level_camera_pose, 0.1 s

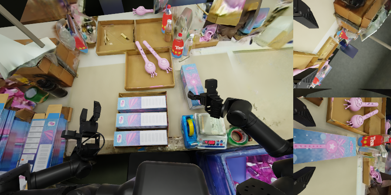R 272 802 354, -9 73 68, 99 0 13, 107. L -365 665 239, -14 12 98, 81 -55 18, 108. Camera 909, -7 93 36, 100 8 0
R568700338491573568599500513107 L409666310486512598581445518108

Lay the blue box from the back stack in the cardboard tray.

R567704341491573568599500513108 L410666310491510599585450513108
